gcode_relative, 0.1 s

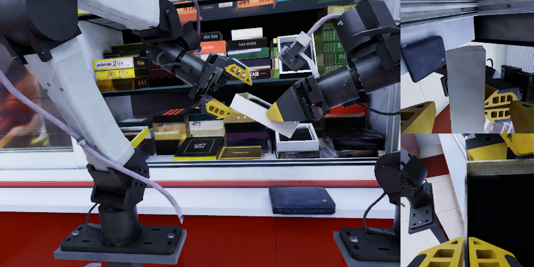R 106 -39 175, 25 89 -38, 96 -29 -6, 2. L 171 25 202, -6 -83 -55, -7 -55 83, 63. Camera -409 8 257, 96 17 -21, 15 -99 -8

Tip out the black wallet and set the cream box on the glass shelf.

T1 G91 G1 X-0.3 Y-0.2 Z-0.1 A0.0 B0.0 C0.0 S0.6
T2 G91 G1 X0.1 Y-0.6 Z-0.3 A0.0 B0.0 C0.0 S62.3
